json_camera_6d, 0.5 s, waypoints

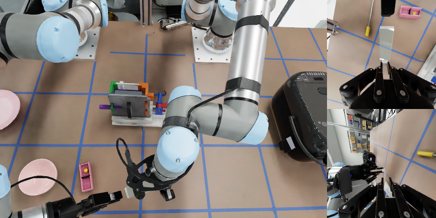R -132 247 593, 81 -7 58, -45 55 70, 20. L -16 227 657, -15 50 86, -37 -83 42, 18. Camera 823, 7 -47 -88
{"right": {"position": [-0.132, 0.247, 0.593], "rotation": [0.373, 0.830, -0.415, -0.452, 0.553, 0.700], "gripper": 0.020}, "left": {"position": [-0.016, 0.227, 0.657], "rotation": [-0.919, 0.251, -0.305, -0.366, -0.831, 0.419], "gripper": 0.018}}

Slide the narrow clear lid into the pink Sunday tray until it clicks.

{"right": {"position": [-0.095, 0.243, 0.619], "rotation": [0.372, 0.829, -0.418, -0.451, 0.555, 0.699], "gripper": 0.020}, "left": {"position": [-0.015, 0.226, 0.657], "rotation": [-0.918, 0.252, -0.305, -0.367, -0.831, 0.418], "gripper": 0.000}}
